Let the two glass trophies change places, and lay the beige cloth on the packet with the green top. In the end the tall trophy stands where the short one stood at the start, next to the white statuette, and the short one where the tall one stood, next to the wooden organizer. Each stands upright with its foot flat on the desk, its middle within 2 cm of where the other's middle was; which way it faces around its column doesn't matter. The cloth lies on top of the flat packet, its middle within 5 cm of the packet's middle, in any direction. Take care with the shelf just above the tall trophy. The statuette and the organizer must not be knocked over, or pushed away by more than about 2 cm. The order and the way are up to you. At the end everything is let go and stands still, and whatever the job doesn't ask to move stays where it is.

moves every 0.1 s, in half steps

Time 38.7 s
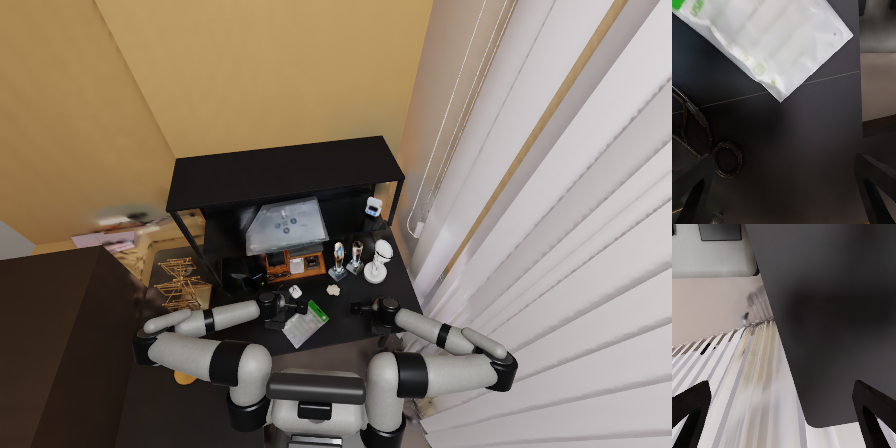C551 R543766348501600500508500600089e593679290 L451767352499600500495500400090e393680303

R501502510507510510500 L521506515506486494500
R501502522513520521500 L542514530509472485500
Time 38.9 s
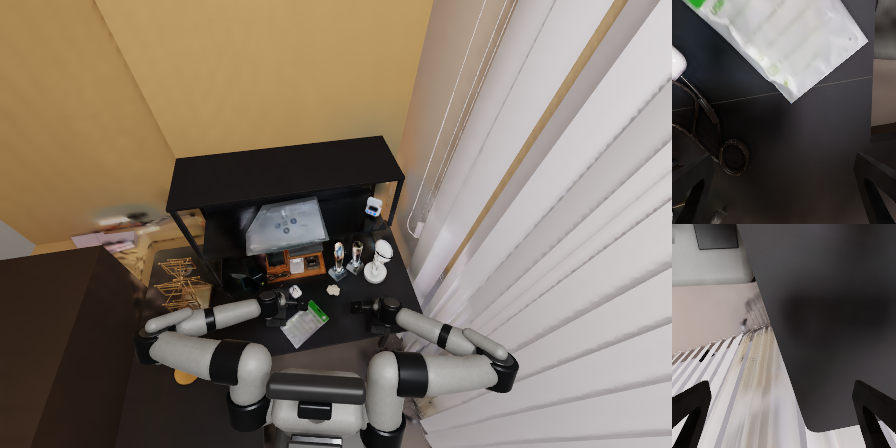C551 R543766350496600503512497599089e594679289 L452766356501600505502505400090e394682305

R508506526514524525500 L556524527507468482500
R509512519511524523500 L555530519505468482500
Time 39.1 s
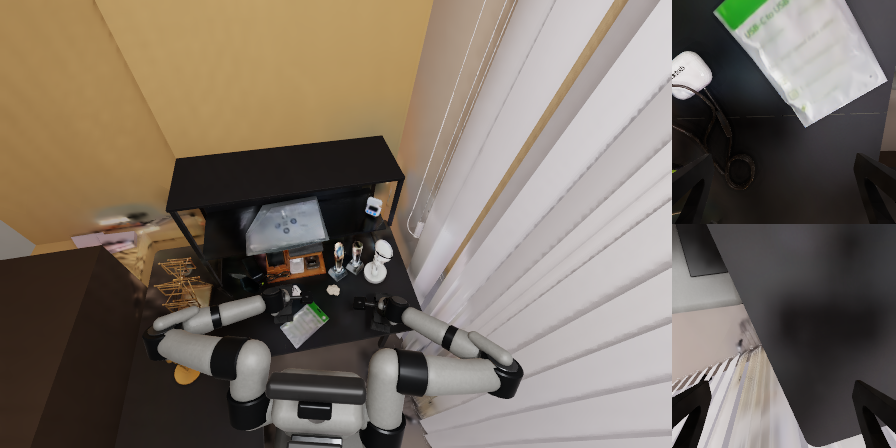C551 R542766352486599509520494598089e595679286 L457768361506599510515509401090e395690308

R507510522513524523494e501484484 L555528521505466482500e518576533
R509510523513524523494e499480484 L559526520505468482500e524582529
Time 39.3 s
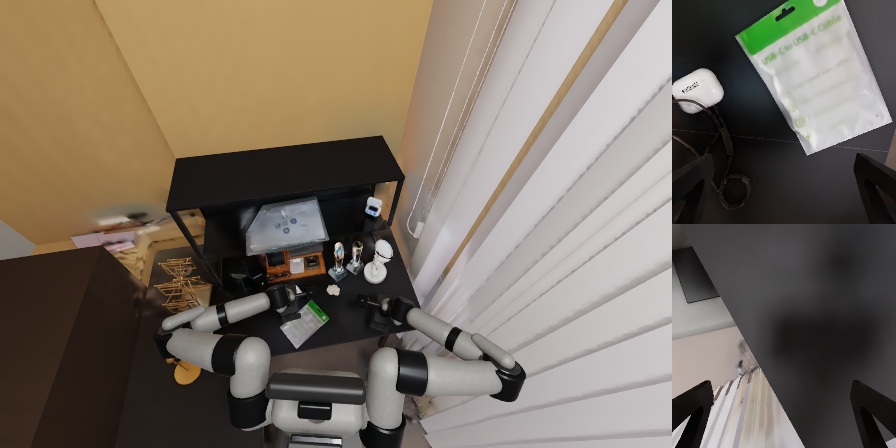C551 R542768354480597513527493596087e595679285 L462769363511598513524511403090e396696311

R512502529513524523495 L554524529507468484500
R510496535517522523500 L554524529509466481500
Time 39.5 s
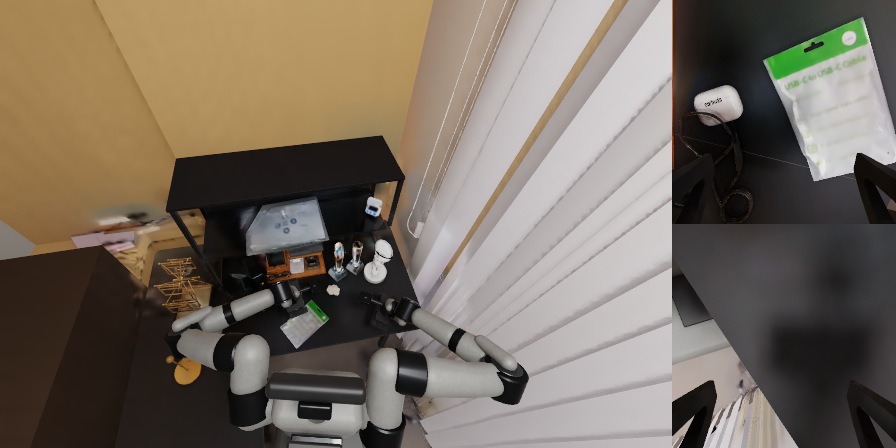C551 R542768356472594519535491593083e595677284 L467769368514597521536515408090e398705313

R514502529515524523500 L557534515503466480500
R513510521511526523500 L561534514503468480496e560622492
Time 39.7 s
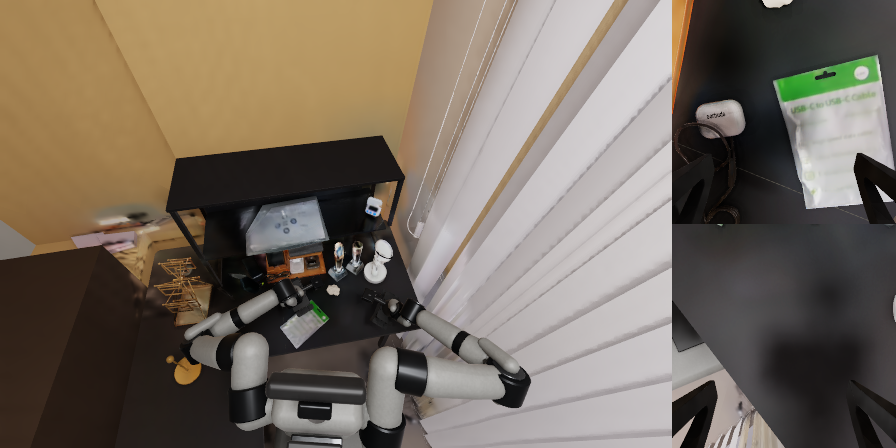C551 R542768360464589529545489589082e596677282 L472772372518595527552515416089e405722313

R512508527513526523500 L565528518505470480495e573616486
R510506529515524523500 L558524527507468482500
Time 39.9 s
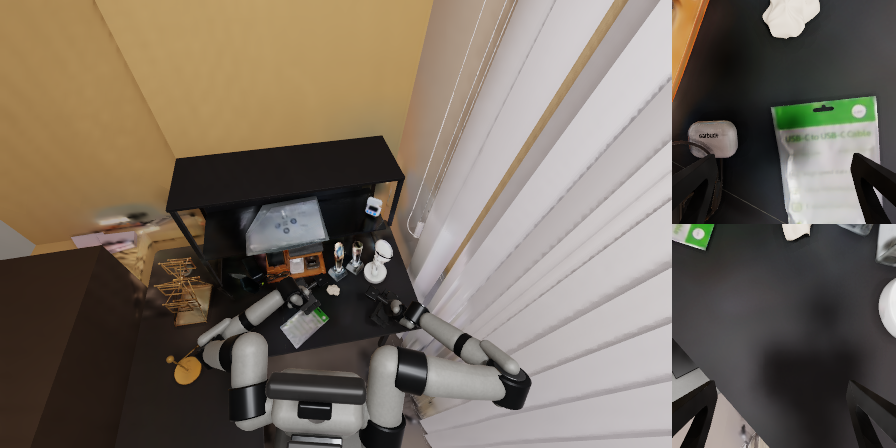C551 R542768363459584537553489584082e596678281 L478774376520592534562514423085e412733311

R512506525513524523493 L558524529507466482500
R514506525513524523493 L559526522505468480500
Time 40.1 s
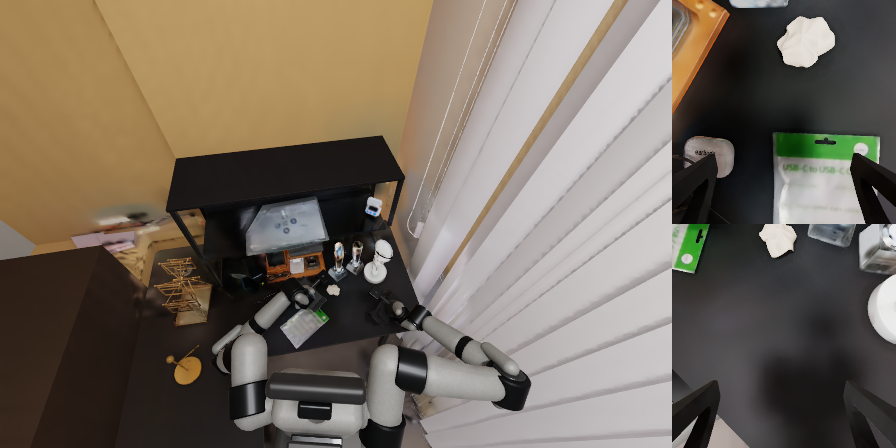C551 R542768365455578544560490579076e596679281 L483776379521589540572513432085e421743309

R514506529513526523495 L560522526507468480500
R512508527513526523500 L558522529507466482500
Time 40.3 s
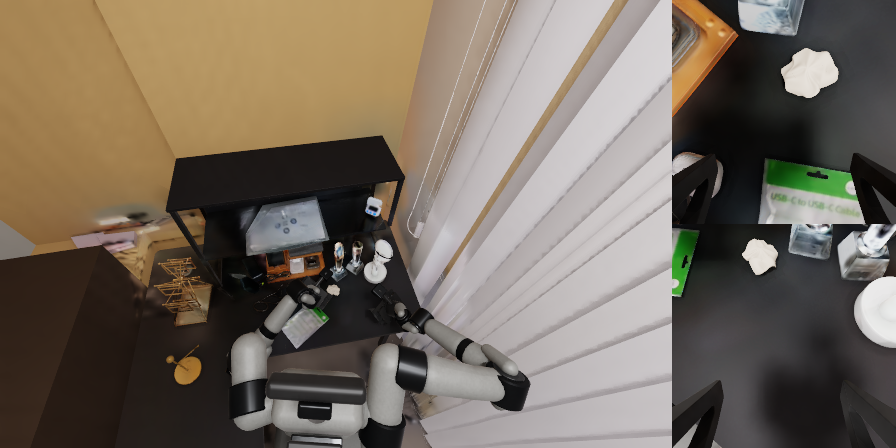C551 R543768368452571552568492573074e597680281 L488777383521586546580511441085e431751305

R510506525513522521500 L555522523505468482500
R509506521511518519500 L547516521505474484500
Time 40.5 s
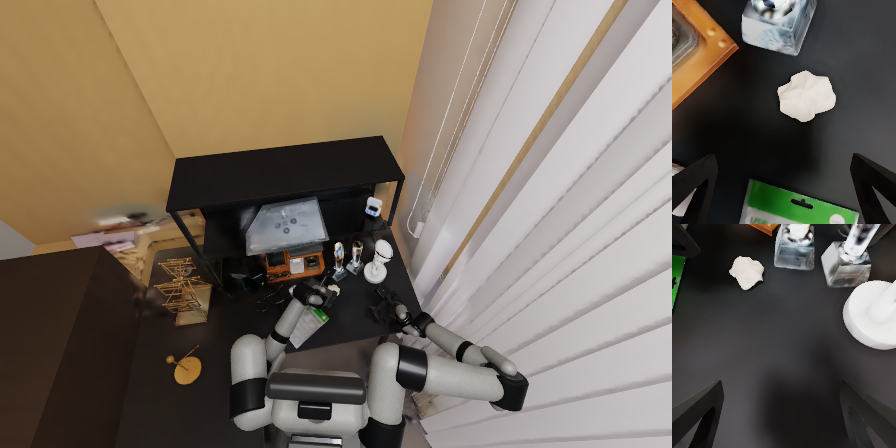C551 R544769370451565558573494568073e597682281 L492779386521584550587508451085e441755302

R507504520509516515500 L539512518505480486500
R505504512504510508500 L525508509504490492500
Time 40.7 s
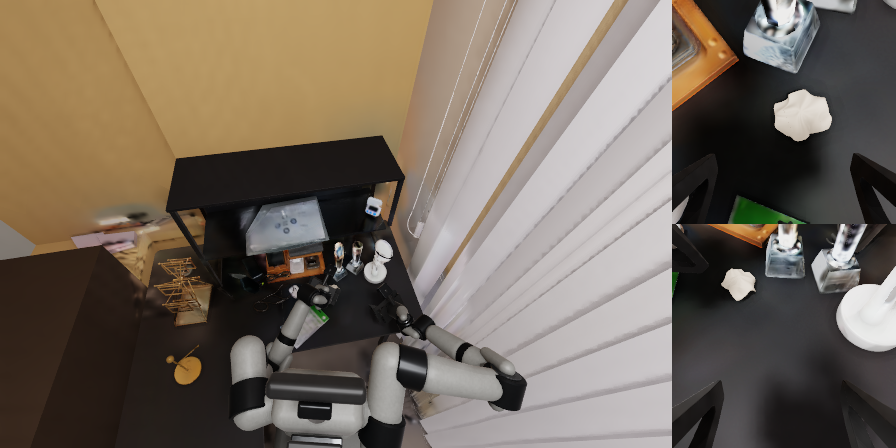C551 R544769371451561562576496565073e597684281 L495780388521582553590506456085e447757300

R503502512504508506495 L520510505502492492500
R505500514504508508495 L521510509502490494500
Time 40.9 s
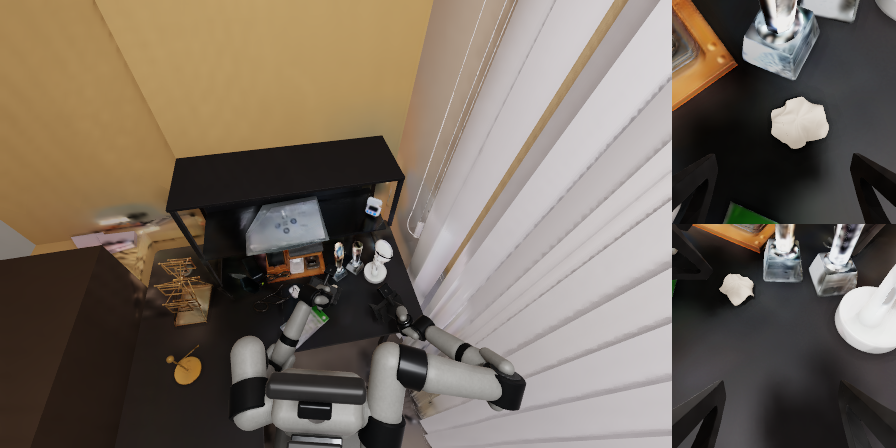C551 R544769371451560563577497563071e597684281 L496780389521581555591505458085e449758300

R507502512504508508500 L520510507502490494500e549510481
R507502510504508506500 L520508505502492494500e545508481
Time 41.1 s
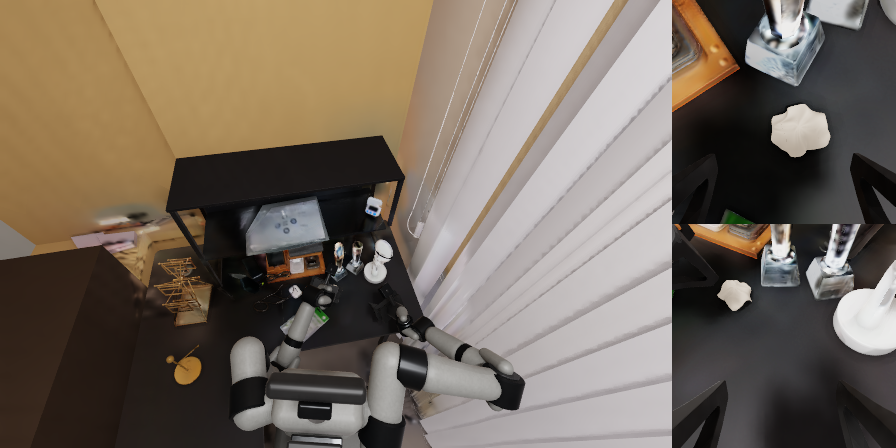C551 R544769372450557565579498561068e597685281 L497781390519580557593504463085e454758298

R507502510502508506500 L520506501500494492500
R505502510502506506500 L518504501502494494500
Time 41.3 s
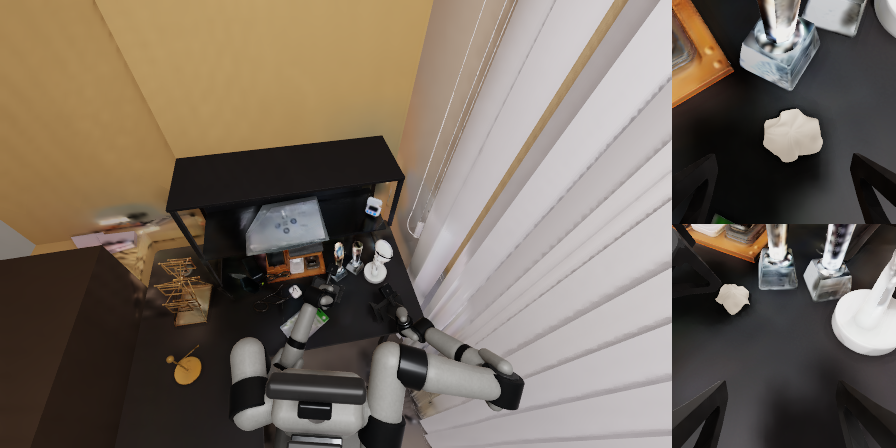C551 R544769373450556567580500560068e597686282 L499781391520579557594502465085e457759297

R507502510504506504500 L514506503502494496500
R507502510504506504500 L512508501
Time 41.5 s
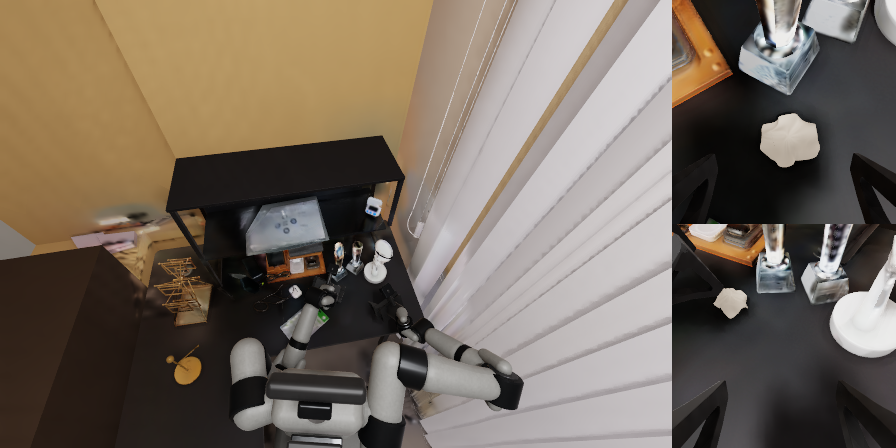C551 R544769373450554568581500559068e597687282 L499781391519579558594501467085e459759296

R507502510502506504500 L512506503500496498500e535502486
R506500508 L510504501e535502484
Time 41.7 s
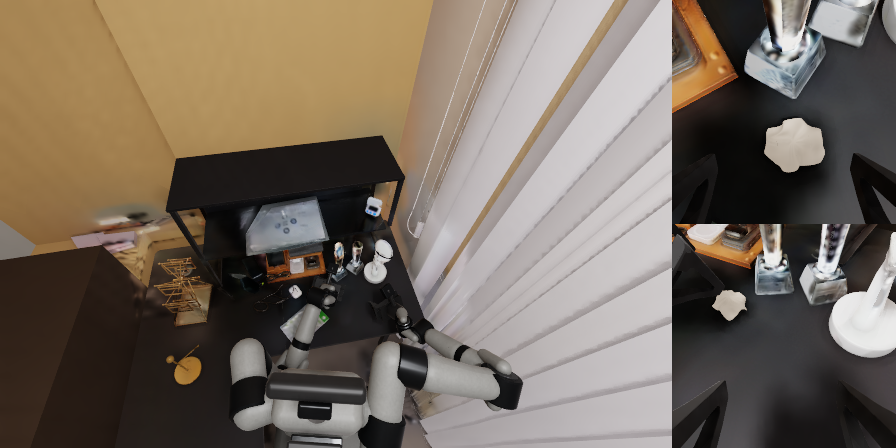C551 R544770374450553569581501558068e597687282 L499782392517579559595502469085e461759295

R504498508 L514504493
R504498506 L508504494
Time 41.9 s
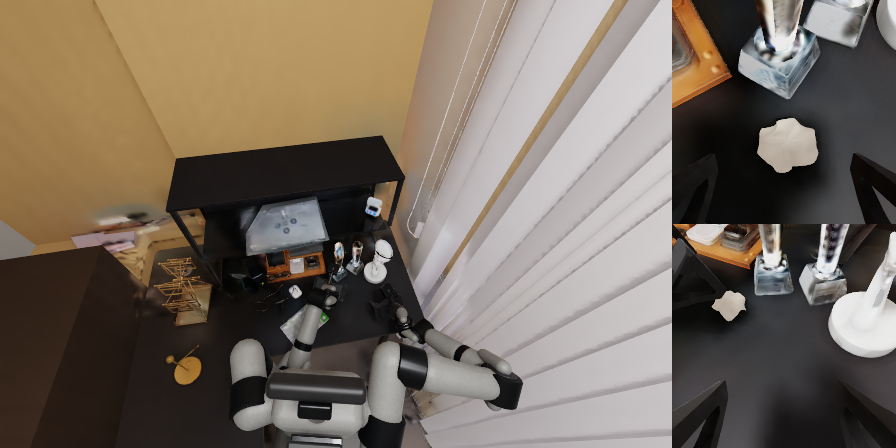C551 R544770374451553569581501558068e597687282 L500782392518579559595501469085e463759295

R504500506 L506502498
R504500506 L504504498
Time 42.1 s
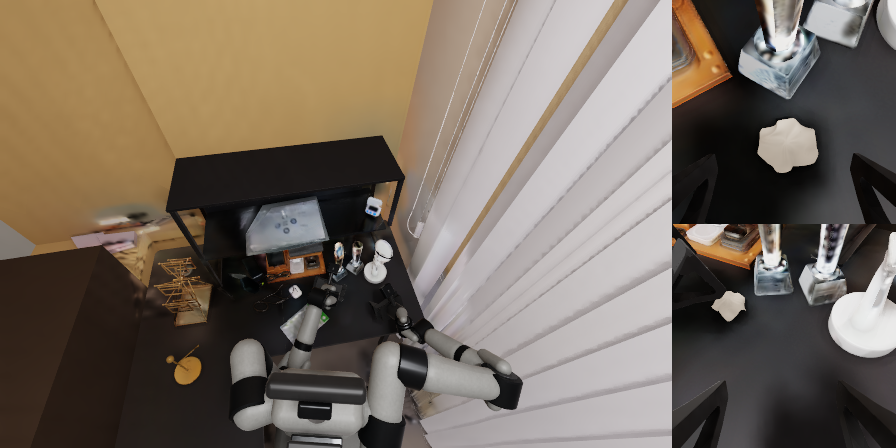C551 R544770374451553569582501558068e597687282 L500782392518579559595501469085e463759295

R504498506 L504504496
R504500504 L504504496
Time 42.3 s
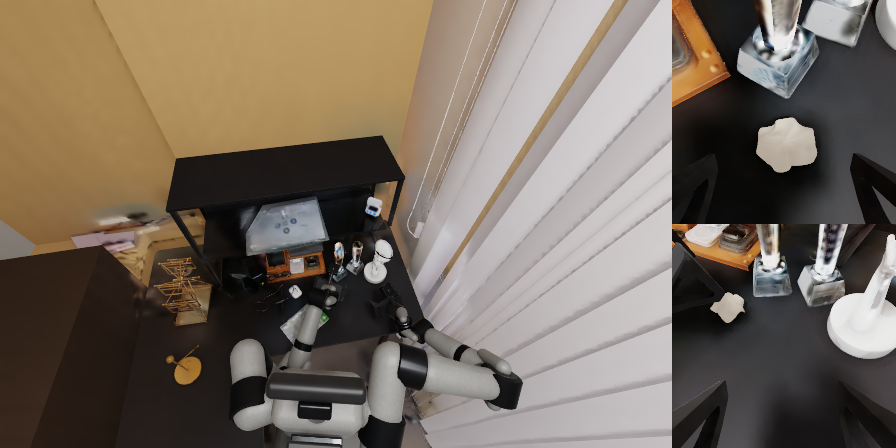C551 R544769374451553569582501558068e597688282 L500782392519579559595501469085e463759295

R504502502
hold
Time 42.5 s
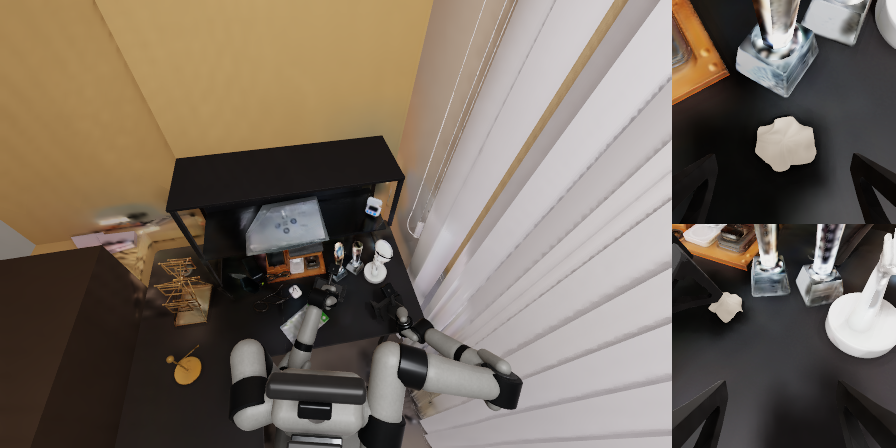C551 R544769374451553569582501557068e597688282 L500782392519579559595501469085e463759294

hold
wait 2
L502514506
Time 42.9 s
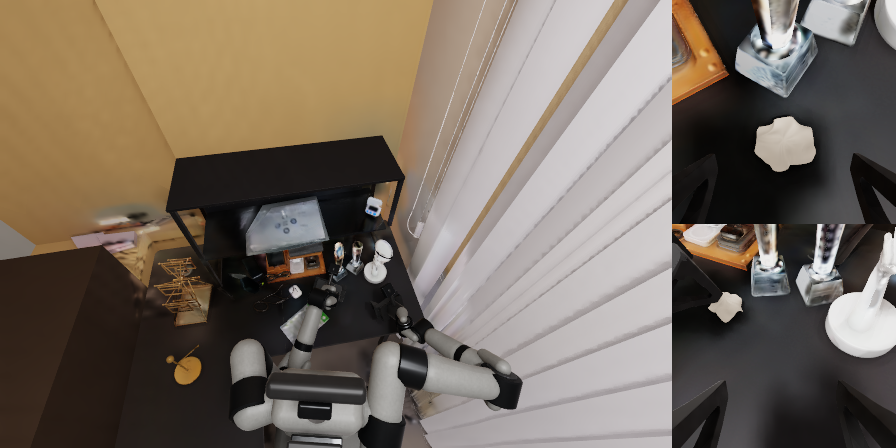C551 R544769374451553569582501557068e597688282 L501782392519579559595501469085e463759294

L505526510
L505544516
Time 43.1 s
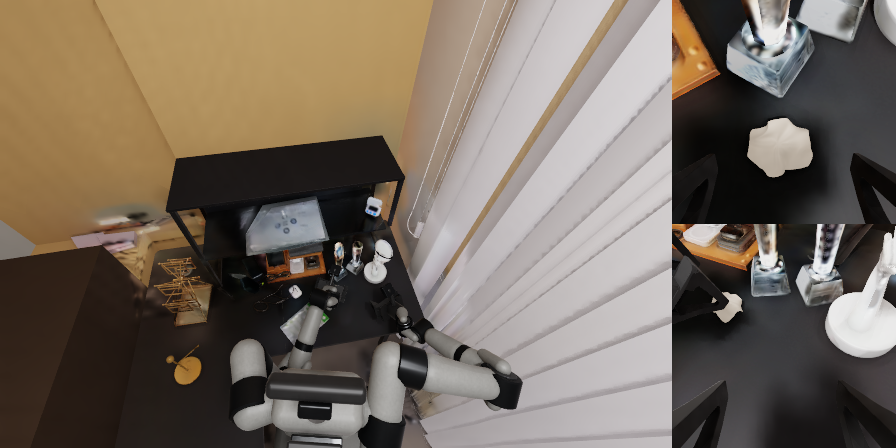C551 R544769374451553569582501557068e597688282 L502786393519579558595500468085e463759294

L503554524e514500497
L501550518e514500495
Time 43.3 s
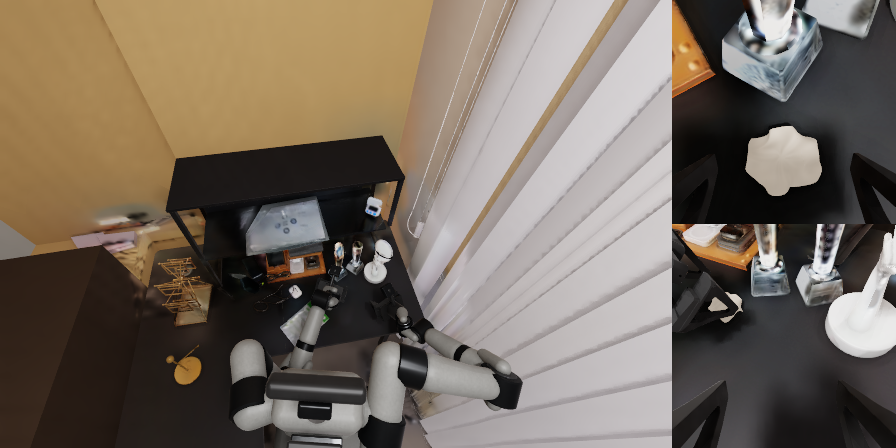C551 R544769374451553569582501557068e597688282 L502792395519579559595501468085e464759294

L502538508
L500530504
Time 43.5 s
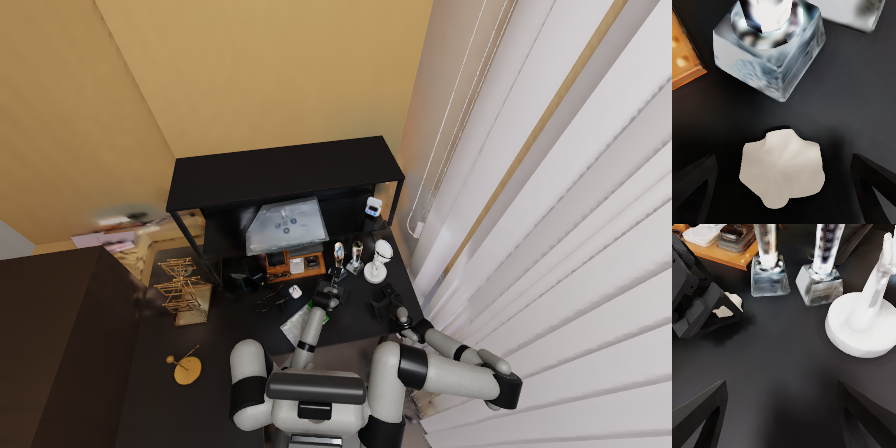C551 R544769374451553569582501557068e597688282 L503795395519579559595501468085e465759294

Re500500500 L498518500e492502498
L498518500
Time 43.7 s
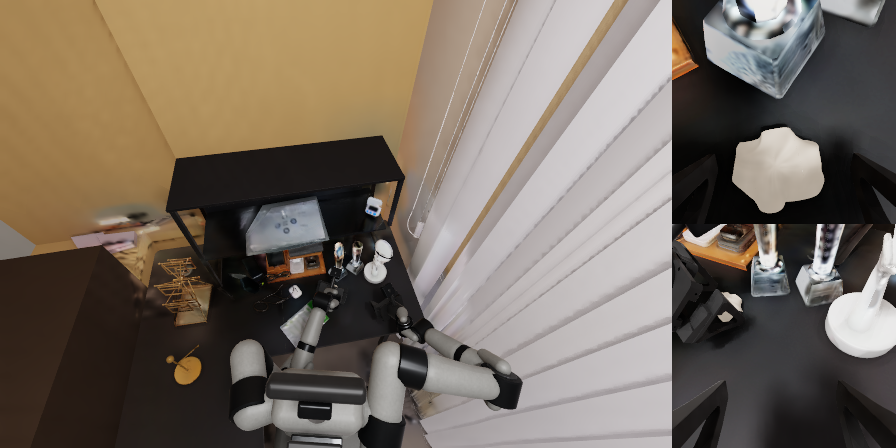C551 R544769374451553569582501557068e597688282 L503796395520579558595500468085e465759294

L496510502502498500460
L492508500500498502460
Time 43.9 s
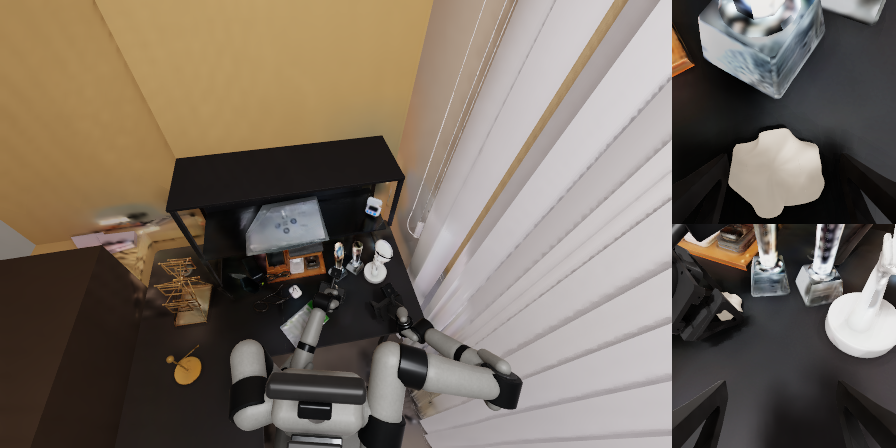C551 R544769374451553569582501557068e597688282 L503797395520579559595500468060e465759294

L494500502502498500460
L494502502500500500460
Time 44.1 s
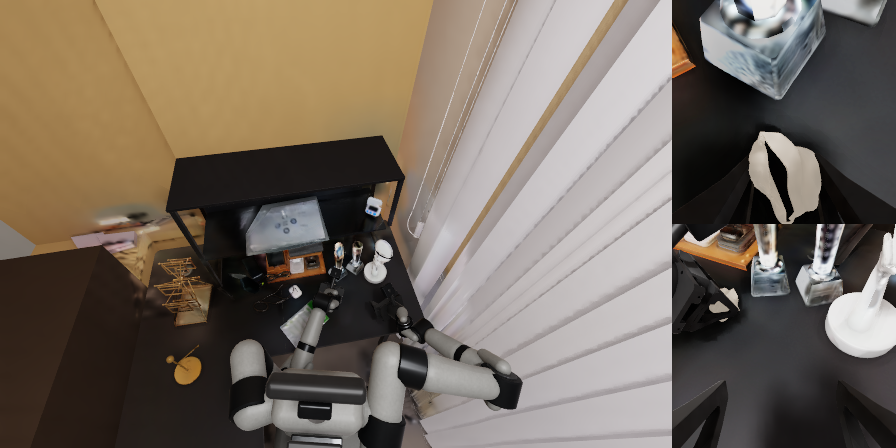C551 R544769374451553569582501557068e597688282 L503797396520578559595500468035e465759294

L494502502500500500463
L494502500500498502469
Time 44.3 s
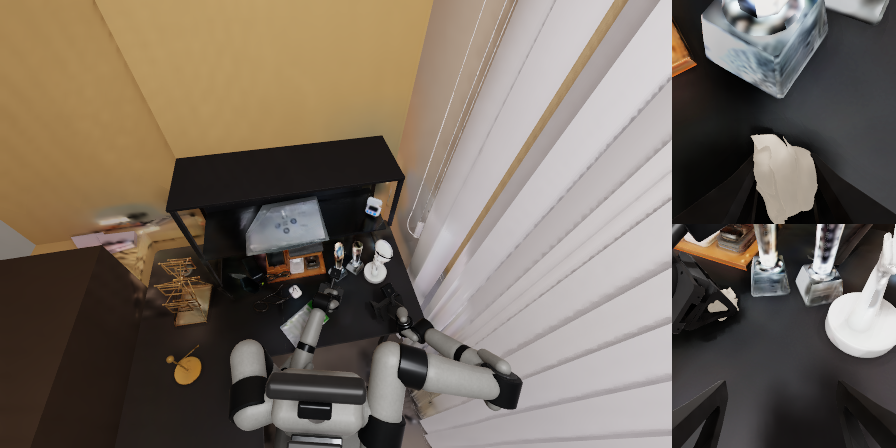C551 R544770374451553569582501557068e597688282 L503798395520578559595500469032e464759294

L496500500500500500469
L498500500500500500469
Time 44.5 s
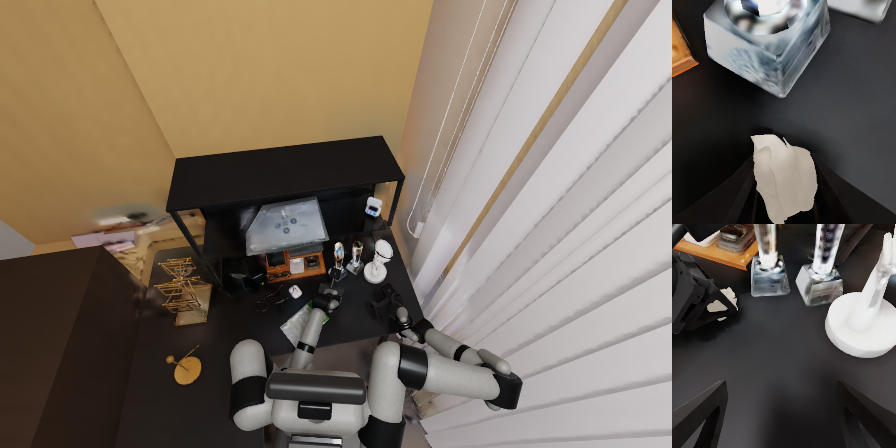C551 R544770374451553569582501557068e597688282 L503798395519579559595500469032e464759294

R487502515506500504500 L496484498
R472506530510500507500 L494468494500504500490
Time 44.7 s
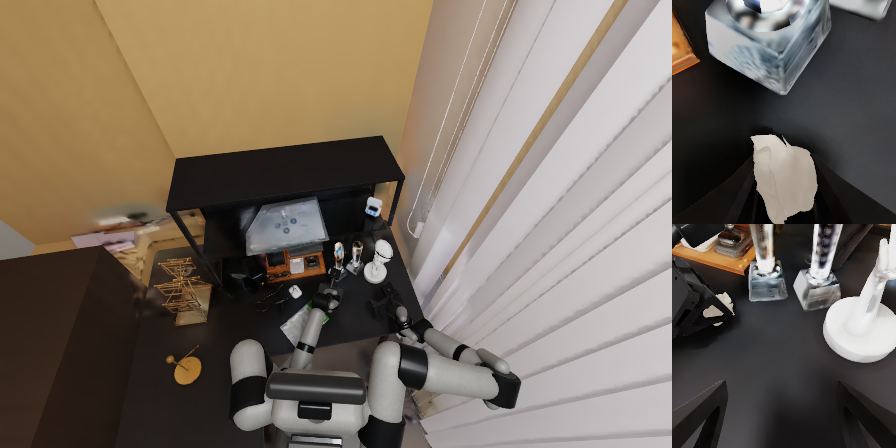C551 R544769376451551571583501556068e597689283 L502798395519579558595500469032e464759294

R454512541515500511500 L481454479502510500490
R445514545517500511500 L472452466502514500490e461510478
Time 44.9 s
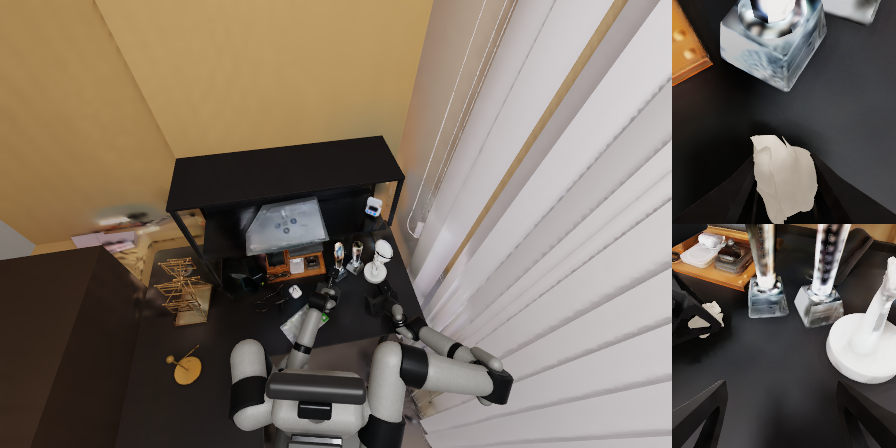C551 R539771381450544574583500556068e596696286 L500792393522578558594500465032e460760293

R458512531513498509500 L474472470500508500490e471508480
R456510533513498509500 L470490462500508500490
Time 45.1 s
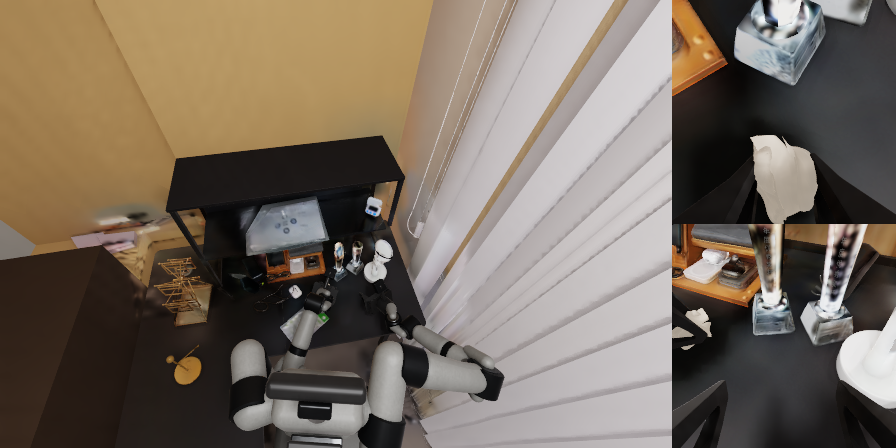C551 R535771384448540576583501556068e595701288 L497788391523578559593500463032e458761291

R454512543517500509500 L463498446498512500490
R456510535513500509500 L465500456498510502490
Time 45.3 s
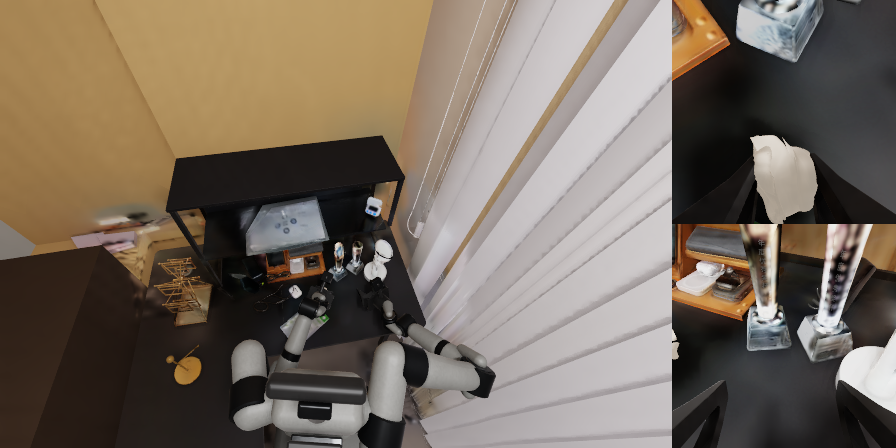C551 R531773389447533578583500556068e593708291 L493788385525578557591501459032e451762287

R456510527511498509500 L467504458498510502490
R462510536515498509500 L461502448500514500490
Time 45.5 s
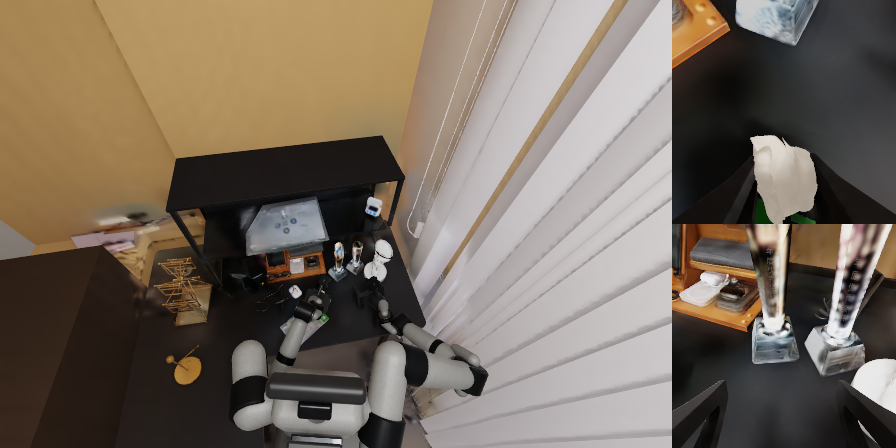C551 R528773393447528580583500555068e591714292 L490788381528578556589501455032e446762284

R460510536515498509500 L455504445500514500490
R448512533513498511500 L454508443498514500490
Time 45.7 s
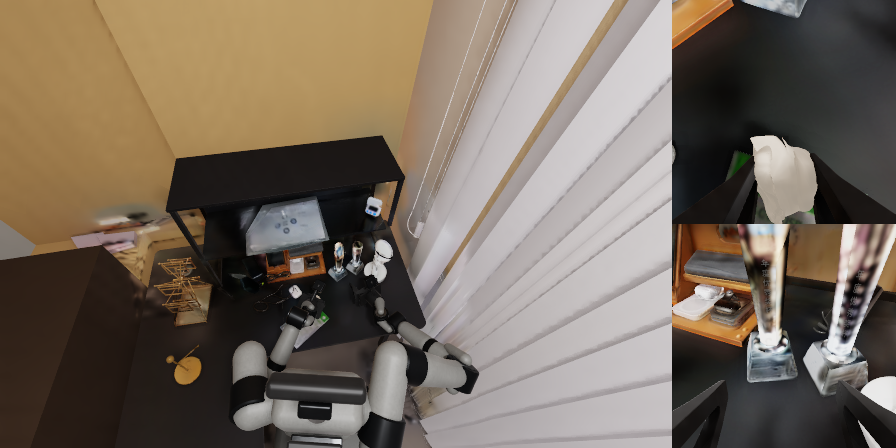C551 R525774397447522582584500554068e587720295 L485789376530578554587501451032e438762280

R446512537515498511500 L456504441498514500490
R452508533513496509500 L463502450500512500490
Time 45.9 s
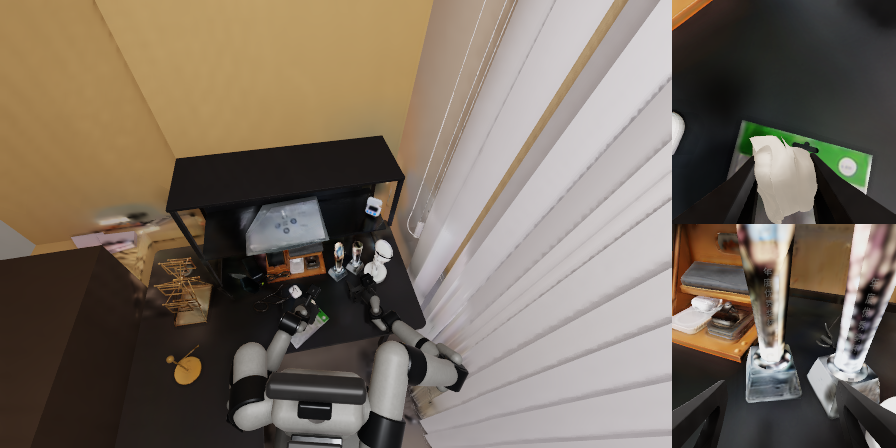C551 R522775400447517583584500554068e584725296 L481788372532579553585501448032e433761276

R467504514506496506500 L471510454500512500490
R486500501 L464510462500510504490
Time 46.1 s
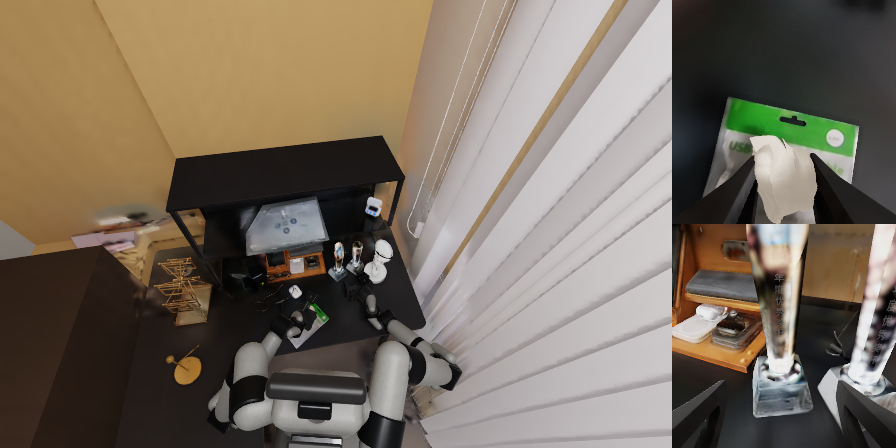C551 R518776402446513583584502555068e581728298 L479790365536578551583498444032e418754275

R496500498 L460508472502508506490
L471506480502506504490
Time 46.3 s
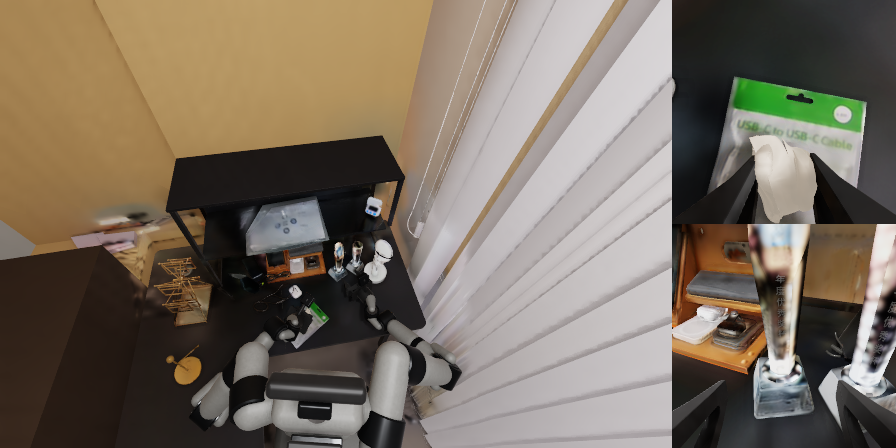C551 R518776402446513583584502555068e581728297 L475791362537579550581499442031e409748276

Re502508492 L481510485500506502490
Re501510490 L490512493
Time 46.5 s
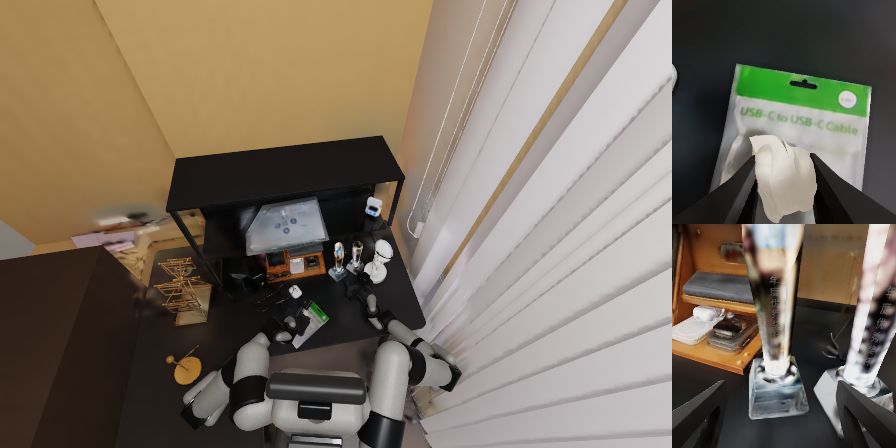C551 R519775403446512583584501554068e581729297 L474792362537579550580500440031e405745277

R494502494 L494514492502504500490
R494504494 L497514490
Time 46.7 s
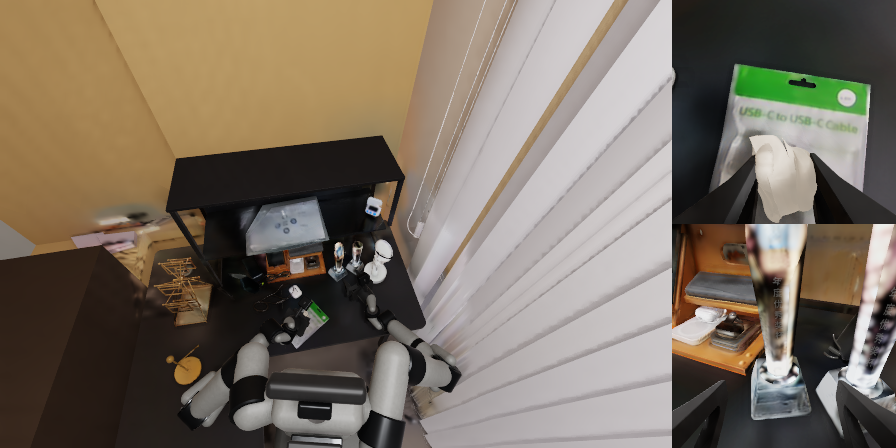C551 R518775403446512583584501555068e581729297 L474792361538578550580500440031e404744276

L494514492e505508484
L496510494e509510483
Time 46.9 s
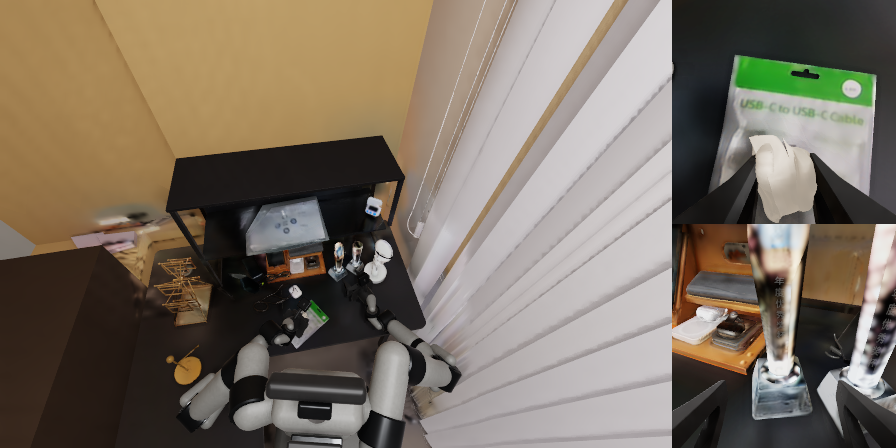C551 R518775403445513583584501555068e581729297 L473794361537578550579501439031e404744275

L500510492498502500490
L502508494
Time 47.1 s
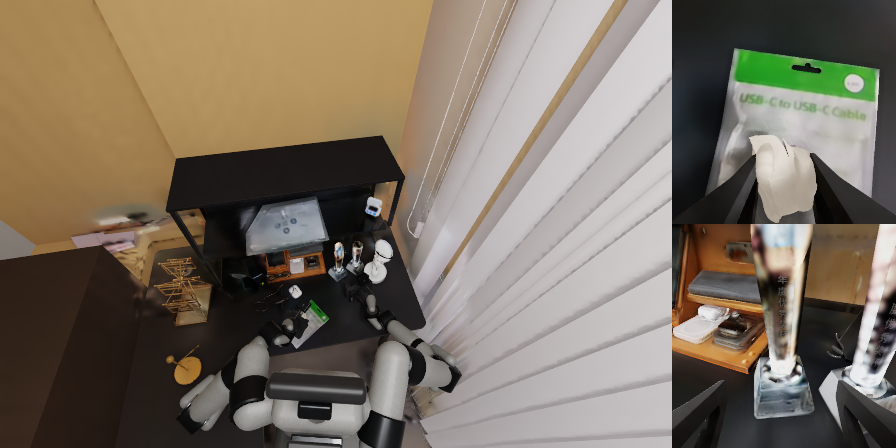C551 R518775402445513583583501555068e581729297 L472795360537579549579501439031e404744274

L500508496
L498504498
